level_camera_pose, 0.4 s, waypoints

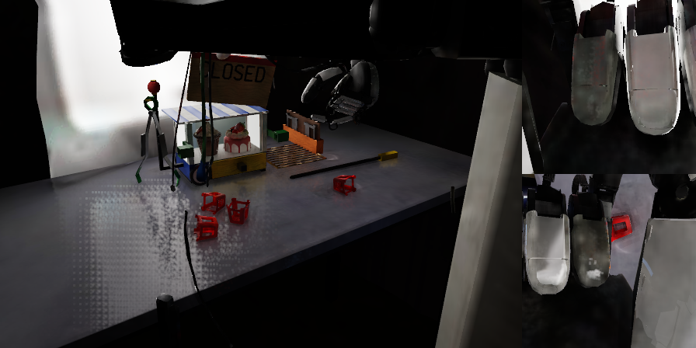R 105 214 872, -81 58 10, -43 -70 57, 22, tips 41 95 67, 43 46 72, 27 74 5, 41 73 -7, 56 69 -19. L -81 116 933, 40 87 29, -26 -20 95, 4, tips 35 -88 70, 36 -58 72, 19 -74 13, 33 -75 -3, 47 -74 -14. Camera 412, 0 38 92, 100 0 0
R526554468419558510457430557022t500500500i500500500m500500500r500500500l500500500 L480529483540587529474480595004t500500500i500500500m500500500r500500500l500500500

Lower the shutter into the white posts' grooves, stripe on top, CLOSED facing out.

R543571470421562500439423517031t500501500 L473537486558576530454500589000
